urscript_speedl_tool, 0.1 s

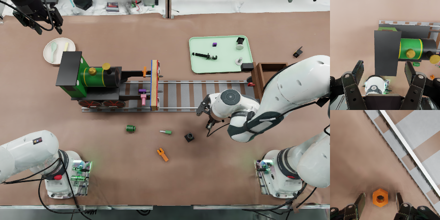R 242 1025 312, 0 100 2, 57 -1 82, 54. L -438 583 536, -1 100 -1, 100 1 4, 70. Camera 1039, -1 94 35, 100 1 0

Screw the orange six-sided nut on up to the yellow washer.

speedl(in_tool([0.000, 0.000, 0.000, 0.00, 0.00, 0.00]), a=5) # right
rq_move(106) # right
speedl(in_tool([0.000, 0.000, 0.000, 0.00, 0.00, 0.00]), a=5) # left
rq_move(47) # left
